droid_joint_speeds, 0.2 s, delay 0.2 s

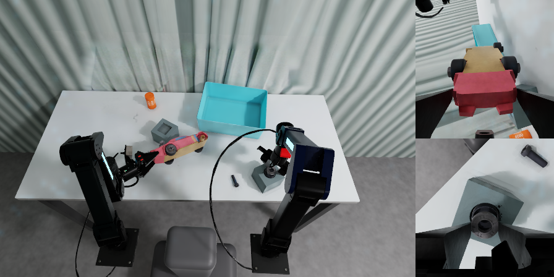R joints -8 104 61 -47 0 31, 298 -296 115, 0 0 -100, 64 77 0, 37. L joints 16 125 15 90 64 -59, 313 177 137, 64 -75 -14, 9 26 -96, 91. Camera -142 -32 1003, 54 0 -84, 4 -100 2

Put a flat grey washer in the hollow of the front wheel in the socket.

[0.00, 0.05, -0.06, 0.10, 0.00, 0.00, 1.00, 0.00, 0.00, 0.00, 0.00, 0.00, 0.00, 0.46]
